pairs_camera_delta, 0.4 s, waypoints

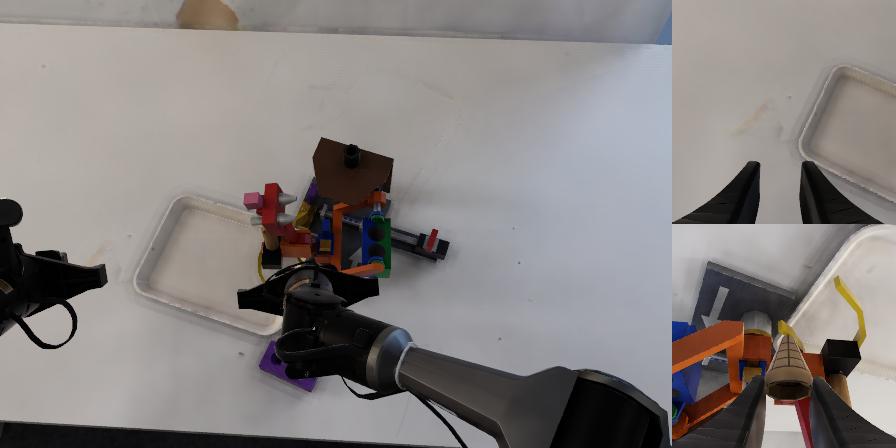R -37 74 791, -6 -11 99, -99 9 -5, 23. L -320 45 678, -7 -19 98, 99 -9 5, 22. Camera 873, -2 -43 -90

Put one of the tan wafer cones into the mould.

R: position x=+65 y=-64 z=-13 rotation rx=+0.0 ry=+4.7 rz=+12.2 grip=-2 | L: position x=+0 y=+0 z=+0 rotation rx=+0.0 ry=+0.0 rz=-0.1 grip=+1
